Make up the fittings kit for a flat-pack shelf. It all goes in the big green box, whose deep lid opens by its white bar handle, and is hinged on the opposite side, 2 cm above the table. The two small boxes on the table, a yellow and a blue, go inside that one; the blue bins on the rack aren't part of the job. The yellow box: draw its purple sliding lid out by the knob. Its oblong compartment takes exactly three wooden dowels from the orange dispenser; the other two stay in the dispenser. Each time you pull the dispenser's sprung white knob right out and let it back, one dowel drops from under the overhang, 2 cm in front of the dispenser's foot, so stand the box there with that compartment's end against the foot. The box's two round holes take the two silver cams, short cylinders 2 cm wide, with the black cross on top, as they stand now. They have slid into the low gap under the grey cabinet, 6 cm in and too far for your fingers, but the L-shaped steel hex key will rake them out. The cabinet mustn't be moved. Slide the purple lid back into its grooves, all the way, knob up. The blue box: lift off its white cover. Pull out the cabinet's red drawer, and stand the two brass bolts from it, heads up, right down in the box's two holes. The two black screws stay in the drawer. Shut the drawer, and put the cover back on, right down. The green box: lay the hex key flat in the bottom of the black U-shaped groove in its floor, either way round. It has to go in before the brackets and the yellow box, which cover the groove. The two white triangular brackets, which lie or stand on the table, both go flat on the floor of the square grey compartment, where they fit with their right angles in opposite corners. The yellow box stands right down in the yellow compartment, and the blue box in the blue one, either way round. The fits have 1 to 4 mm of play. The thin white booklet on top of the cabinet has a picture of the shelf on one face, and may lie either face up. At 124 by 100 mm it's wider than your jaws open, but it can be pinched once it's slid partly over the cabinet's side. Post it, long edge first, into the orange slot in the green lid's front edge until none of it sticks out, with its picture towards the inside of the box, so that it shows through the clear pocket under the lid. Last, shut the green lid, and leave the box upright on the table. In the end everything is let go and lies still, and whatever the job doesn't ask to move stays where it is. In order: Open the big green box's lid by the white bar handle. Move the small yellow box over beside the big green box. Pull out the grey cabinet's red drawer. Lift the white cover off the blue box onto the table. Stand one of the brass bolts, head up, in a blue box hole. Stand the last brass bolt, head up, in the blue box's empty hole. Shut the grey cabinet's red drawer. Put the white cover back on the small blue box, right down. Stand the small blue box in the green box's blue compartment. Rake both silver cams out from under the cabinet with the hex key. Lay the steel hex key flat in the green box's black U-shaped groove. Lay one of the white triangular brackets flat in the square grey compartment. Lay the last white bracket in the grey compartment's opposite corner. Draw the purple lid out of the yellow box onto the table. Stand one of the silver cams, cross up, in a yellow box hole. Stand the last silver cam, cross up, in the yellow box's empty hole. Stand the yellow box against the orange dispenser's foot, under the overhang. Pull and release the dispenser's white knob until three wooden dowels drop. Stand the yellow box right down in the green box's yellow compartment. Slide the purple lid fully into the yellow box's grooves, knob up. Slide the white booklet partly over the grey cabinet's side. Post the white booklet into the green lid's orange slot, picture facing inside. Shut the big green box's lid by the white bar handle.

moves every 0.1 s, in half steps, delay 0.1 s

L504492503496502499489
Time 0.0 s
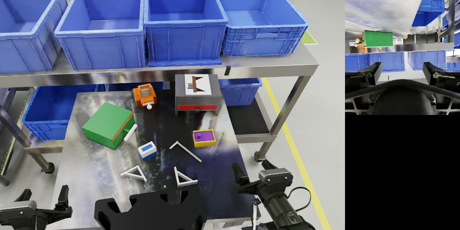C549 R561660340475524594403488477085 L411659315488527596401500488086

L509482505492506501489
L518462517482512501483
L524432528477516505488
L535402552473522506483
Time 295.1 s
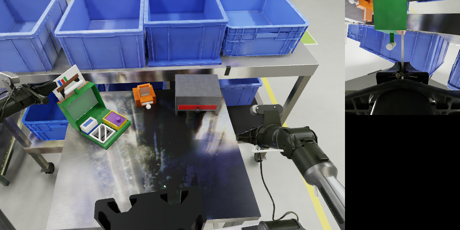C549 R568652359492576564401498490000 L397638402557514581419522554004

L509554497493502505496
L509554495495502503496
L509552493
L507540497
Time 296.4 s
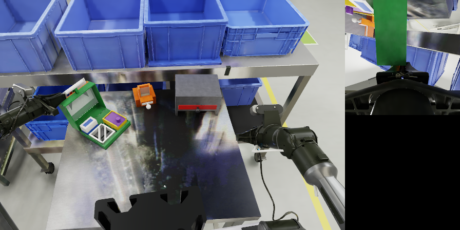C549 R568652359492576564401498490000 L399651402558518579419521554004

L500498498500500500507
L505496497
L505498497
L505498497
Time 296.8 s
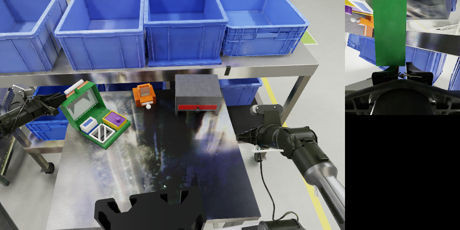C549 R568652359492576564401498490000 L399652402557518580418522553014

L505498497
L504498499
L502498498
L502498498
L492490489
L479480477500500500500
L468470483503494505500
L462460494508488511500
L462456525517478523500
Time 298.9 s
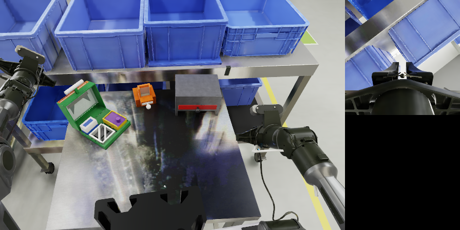C549 R568652359492576564401498490000 L375624411471534589419441496014

L571518446439504517500
L590524437435514517500
L598524440442524510500
L595526445449528503500
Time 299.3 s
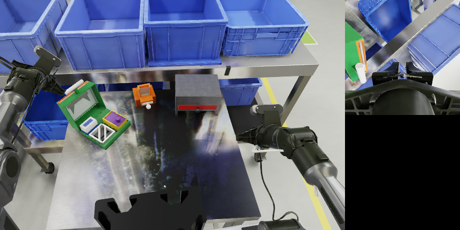C549 R568652359492576564401498490000 L387630401472562573422441520014

L579528461462526500506
L564532475470524500505
L533526493484516502511
L507520505493508505509
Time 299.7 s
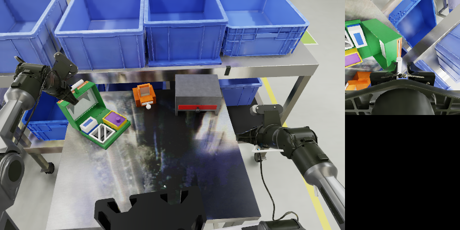C549 R568652359492576564401498490000 L402636394486579560423453543021

L492512511499504508505
L486510510499502510500
L486506510499502510500
L484504510501500510500
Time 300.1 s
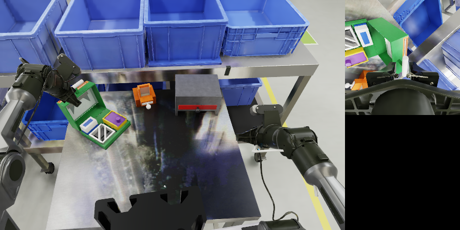C549 R568652359492576564401498490000 L404638394489580559423456546027

L484502510501500510500
L484500510501500510500
L485500508501500510500
L489496506503500509500
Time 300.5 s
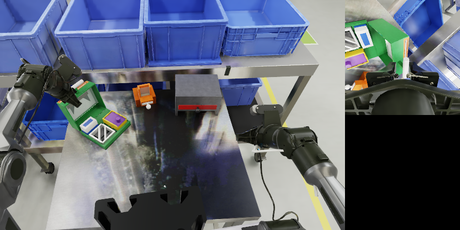C549 R568652359492576564401498490000 L404639395488581558424455547027

L491494505
L497494504
hold
hold
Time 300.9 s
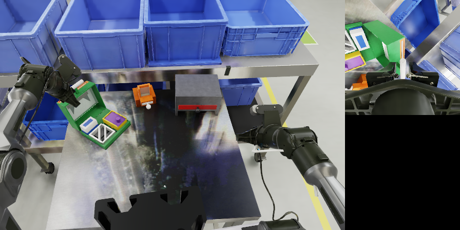C549 R568652359492576564401498490000 L402638396486580559425452546027

hold
hold
L499506508
L498512514
L497522522
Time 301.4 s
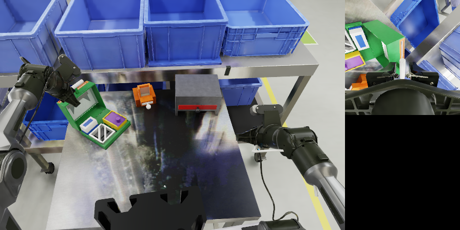C549 R568652359492576564401498490000 L402638396486579559425452546027

L494528525500502498500
L493526523
L493520517
L497510510500502500493
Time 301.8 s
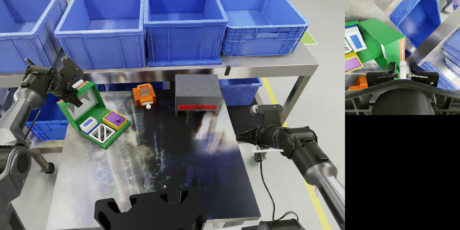C549 R568652359492576564401498490000 L402643400486579559426452547027

L497500504500502498493
L516494490500502498495
L533492481499502496500
L556494462495502491500
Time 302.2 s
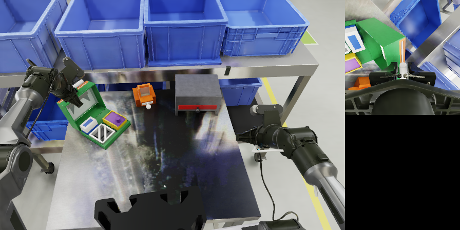C549 R568652359492576564401498490000 L402644400486579559426452547020

L577496447492502489500
L592508437490502488500
L597520431487502490500
L595538433485500490500
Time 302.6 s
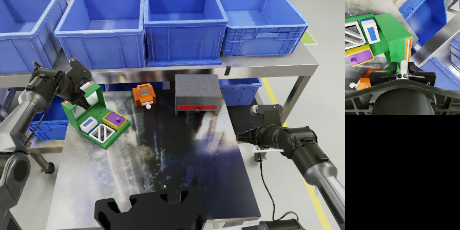C549 R568652359492576564401498490000 L413642394490580559424456547020

L589550432485500490500
L580562435485500490500
L574568440485500492500
L566576447487500492500
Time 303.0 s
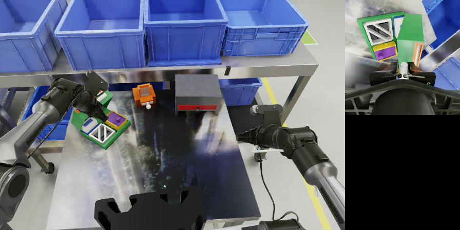C549 R568652359492576564401498490000 L428648384495584554422464550020

L560582450489500492500
L551588453489500492500
L545592458489498492500
L534592465489498494500
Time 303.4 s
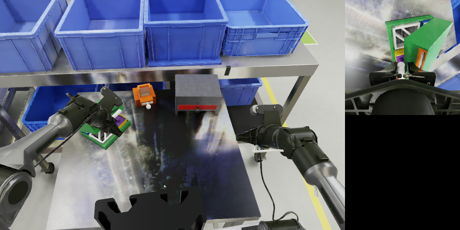C549 R568652359492576564401498490000 L438659378500586551420470552020

L524594471491498495500
L513590478490500497500
L507582481490500499500
L504560488494500499500
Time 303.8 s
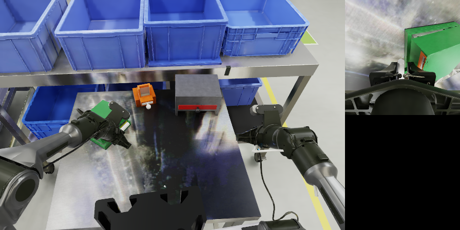C549 R568652359492576564401498490000 L445673373504587548418476552020

L503542494496500497500
L499526496
L495522491
L492524487493500503500
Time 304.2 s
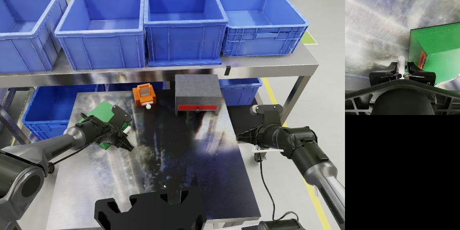C549 R568652359492576564401498490000 L447676374507586550418477552020

L490526484491498503500
L490524484491498503500
L490524484491498503500
L492520487493500503500
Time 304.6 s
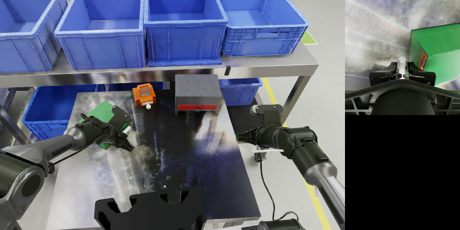C549 R568652359492576564401498490000 L446677374507587550418477552020

L493514491493500503500
L495508495
L497504495
hold
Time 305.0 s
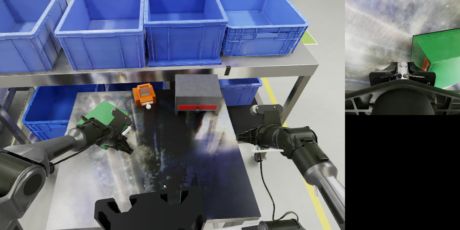C549 R568652359492576564401498490000 L446679373506588547418477553020

hold
hold
L500500500500500500506
L500498500500498500506
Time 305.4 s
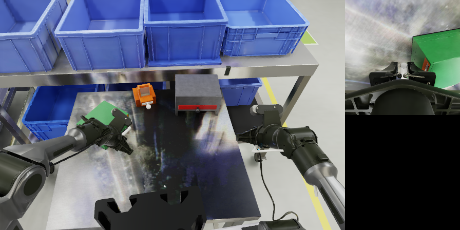C549 R568652359492576564401498490000 L446679372506588547419477553021

hold
hold
hold
hold
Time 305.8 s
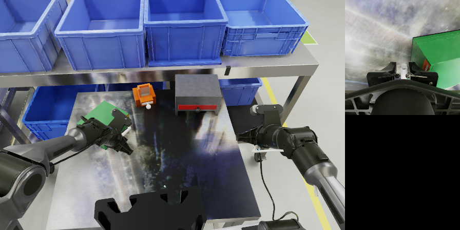C549 R568652359492576564401498490000 L445680372505588547418477553025

L501484494
L500470486
L497450477
L498440471
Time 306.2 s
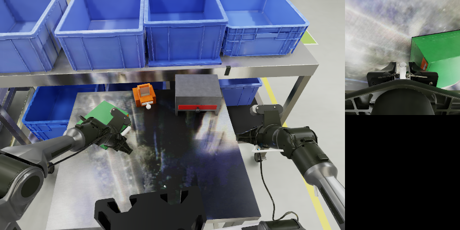C549 R568652359492576564401498490000 L445677371505588547417477552025

L500418460
L501402452
L462392440501490494500
L423390432504474488500
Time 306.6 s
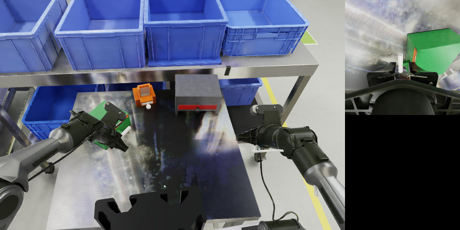C549 R568652359492576564401498490000 L443663365504588547417477550025

L375424427507454479500
L341462424508438473500
L344494422510432471500
L360506425514432472500
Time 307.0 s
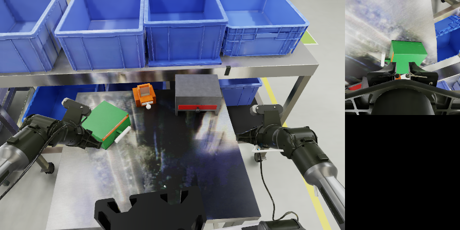C549 R568652359492576564401498490000 L423650351500585553404485524025

L389506431518440474500
L408504436519446479500
L433506448516458484500
L448506458516464488500
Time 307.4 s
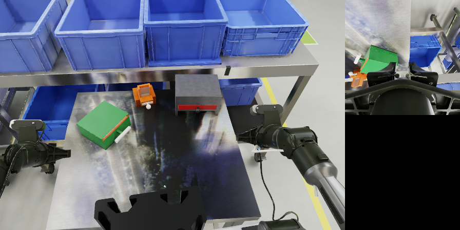C549 R568652359492576564401498490000 L406650336491580559401496489025

L465508475512474490500
L476510486509482491500
L486510500505490495500
L493510509
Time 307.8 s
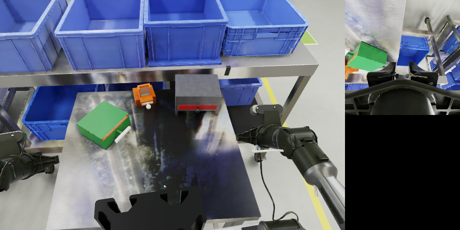C549 R568652359492576564401498490000 L401650329485577562403502474025

L496510514
L496510514
L496510514
L496510514
L498510512
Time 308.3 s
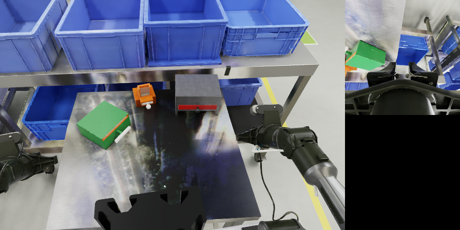C549 R568652359492576564401498490000 L400650329485576563404503473025

L499508508
L499506504
hold
hold
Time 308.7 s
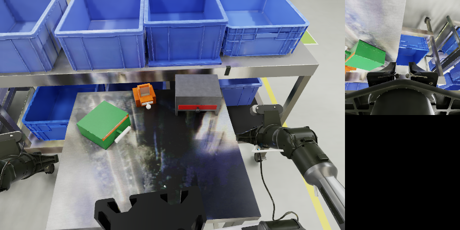C549 R568652359492576564401498490000 L400651330485576563404503473025

hold
hold
R500500500500500500540 L500500500500500500540
R500500500500500500540 L500500500500500500540
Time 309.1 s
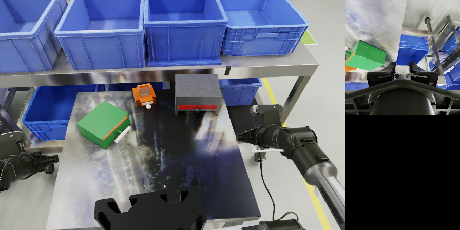C549 R568652359492576564401498490005 L400651330485576563404503473032

R500500500500500500540 L500500500500500500540
R500500500500500500540 L500500500500500500527
R500500500500500500540 L500500500500500500514
R500500498500500500526
